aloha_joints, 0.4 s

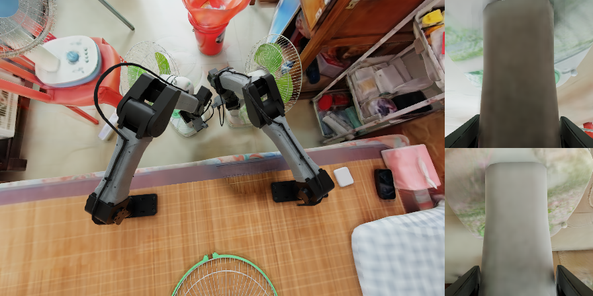R joints 27 176 138 -61 27 -63, 457 -150 156, 7 -47 -88, 100 6 5, 56. L joints -34 158 94 -18 -29 114, 421 114 147, 36 33 -87, -57 82 8, 58. Camera 61 0 901, 20 -7 -98, -9 -99 5
[-0.587, 2.758, 1.634, -0.315, -0.498, 1.997, 0.59, 0.475, 3.077, 2.404, -1.073, 0.474, -1.100, 0.57]

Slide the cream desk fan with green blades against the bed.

[-0.585, 2.771, 1.633, -0.312, -0.475, 1.987, 0.17, 0.487, 3.065, 2.403, -1.091, 0.486, -1.105, 0.17]
